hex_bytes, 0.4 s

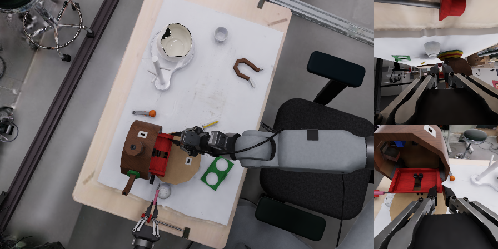R -42 911 81, -72 67 18, 24 -1 97, 17. L -104 964 -141, 20 48 86, -97 -3 24, 9. Camera 1037, 1 99 13, 100 -1 0

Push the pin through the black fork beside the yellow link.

83C7DA77E8B481D5F5D33800800800800800800FFF
